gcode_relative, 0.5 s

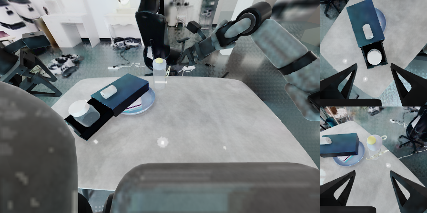R 579 -63 227, 46 59 -67, 78 -63 -2, 89. L 353 380 245, 34 -35 -87, -79 -61 -6, 87. Base. Camera 65 59 447, 70 -1 -72, -1 -100 0

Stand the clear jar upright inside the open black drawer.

M2
